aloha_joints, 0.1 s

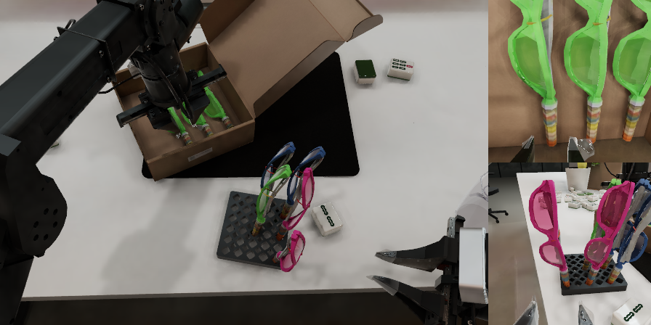R joints -10 83 7 44 -80 -33, 217 -170 105, 32 94 -10, 95 -32 2, 28. L joints -23 146 141 -79 3 -48, 468 94 59, 4 -11 -99, 44 -89 11, 21. Camera 72 3 603, 51 -1 -86, -1 -100 0
[-0.400, 2.544, 2.464, -1.377, 0.057, -0.846, 0.24, -0.178, 1.447, 0.124, 0.773, -1.402, -0.578, 0.32]

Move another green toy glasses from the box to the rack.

[-0.401, 2.598, 2.492, -1.385, 0.053, -0.839, 0.24, -0.178, 1.447, 0.124, 0.773, -1.402, -0.578, 0.32]
